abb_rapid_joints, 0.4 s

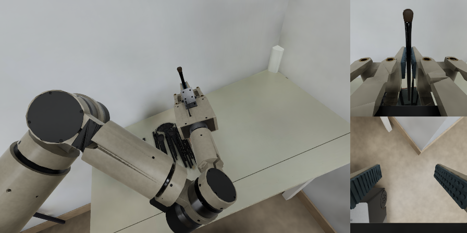R joints 118 -87 69 82 -9 -59 -154, 411 -447 -235, 32 -3 -95, -2 -100 2, 76. L joints -52 114 33 -84 -56 110 -137, 675 197 283, 85 49 -19, 51 -86 2, 7. Base. Head 25 53. Camera 341 19 607, 53 39 -75, 35 -91 -23
T_ROB_R: MoveAbsJ [117.8,-87.2,69.0,82.3,-9.2,-58.5,-154.1], vmax, fine, tool0;
T_ROB_R: g_MoveTo 75.6;
T_ROB_L: MoveAbsJ [-51.7,114.2,33.0,-84.5,-56.1,110.4,-137.4], vmax, fine, tool0;
T_ROB_L: g_MoveTo 7.2;
Set_base [0.0,0.0,0.0];
Set_head [25.0,52.9];

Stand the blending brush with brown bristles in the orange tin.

T_ROB_L: MoveAbsJ [-47.1,114.0,33.7,-82.9,-52.4,111.5,-137.4], vmax, fine, tool0;
T_ROB_L: g_MoveTo 0.0;
Set_head [24.8,52.8];
